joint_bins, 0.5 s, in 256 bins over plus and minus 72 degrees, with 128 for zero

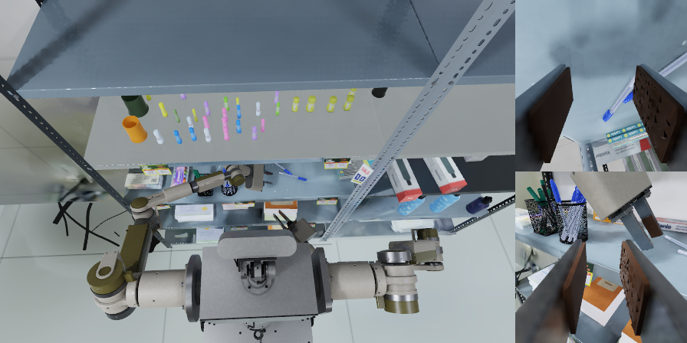R joints -76 46 -114 -85 50 112, 341 -107 90, 81 58 -9, 58 -81 0, 23. L joints 26 85 -67 -72 42 -143, 548 -81 40, 19 -57 -80, 96 -7 28, 41. Camera -111 4 1361, 47 -2 -88, -4 -100 0

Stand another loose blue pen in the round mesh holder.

128 128 128 128 128 128 64 128 143 163 72 113 146 135
